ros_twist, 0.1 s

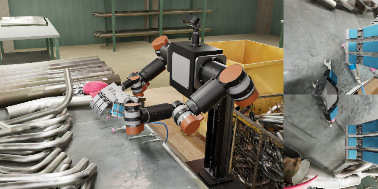R 531 -97 43, 23 -47 -85, -97 -10 -21, 34, tips -99 -64 137, -98 -110 135, -73 -127 131, -47 -143 128. L 476 179 110, 23 5 -97, 32 -95 3, 38, tips -102 65 136, -100 116 135, -72 129 133, -44 142 127. Camera 944 1679 823, -32 -88 -34, -94 34 0

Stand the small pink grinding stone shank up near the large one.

right_twist: {linear: {x: 0.004, y: -0.049, z: -0.023}, angular: {x: 0.30, y: 0.14, z: 0.43}}
right_gripper: {position: 0.036}
right_thumb: {thumb_x: 0.000, thumb_y: 0.000, thumb_z: 0.000}
right_index: {index_x: 0.000, index_y: 0.000, index_z: 0.000}
right_middle: {middle_x: 0.000, middle_y: 0.000, middle_z: 0.000}
right_ring: {ring_x: 0.000, ring_y: 0.000, ring_z: 0.000}
left_twist: {linear: {x: 0.000, y: 0.000, z: 0.000}, angular: {x: 0.00, y: 0.00, z: 0.00}}
left_gripper: {position: 0.040}
left_thumb: {thumb_x: 0.000, thumb_y: 0.000, thumb_z: 0.000}
left_index: {index_x: 0.000, index_y: 0.000, index_z: 0.000}
left_middle: {middle_x: 0.000, middle_y: 0.000, middle_z: 0.000}
left_ring: {ring_x: 0.000, ring_y: 0.000, ring_z: 0.000}
